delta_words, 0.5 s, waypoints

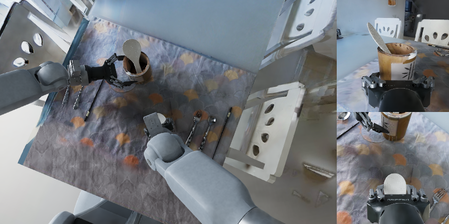R -40 836 66, -9 94 34, 93 -4 36, 63. L -134 844 277, 90 38 22, 23 1 -97, 95. Camera 893, 0 99 13, 100 0 0

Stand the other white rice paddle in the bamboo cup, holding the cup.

R left 3 up 19 away 8 tipaway 2 close 41 L tipaway 0 close 9
